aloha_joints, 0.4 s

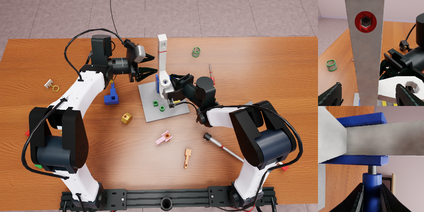R joints 19 116 48 52 -19 -87, 460 -36 114, 75 60 -26, 29 5 95, 17. L joints -6 114 81 -6 68 37, 449 45 228, 19 -96 -22, -98 -19 -2, 54. Camera 58 35 795, 37 -1 -93, -2 -100 1
[-0.104, 1.983, 1.409, -0.098, 1.194, 0.644, 0.60, 0.339, 2.024, 0.830, 0.903, -0.333, -1.520, 0.18]

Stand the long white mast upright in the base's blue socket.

[-0.100, 1.971, 1.406, -0.141, 1.162, 0.661, 0.60, 0.361, 2.042, 0.829, 0.908, -0.297, -1.523, 0.00]
